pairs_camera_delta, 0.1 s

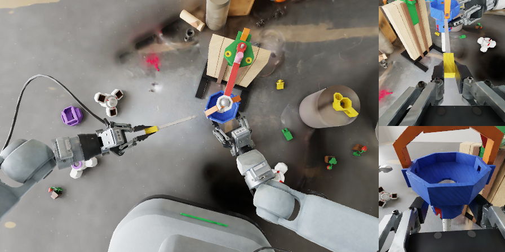R 96 -50 677, -39 -82 42, 90 -44 -2, 58. L -109 12 635, 84 -23 50, 30 95 -8, 16. Camera 967, -5 -7 -100

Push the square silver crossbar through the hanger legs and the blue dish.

R: position x=-4 y=+3 z=-1 rotation rx=+0.5 ry=+0.0 rz=+7.4 grip=-41 | L: position x=+0 y=+0 z=+0 rotation rx=+0.1 ry=+0.0 rz=+0.0 grip=-16
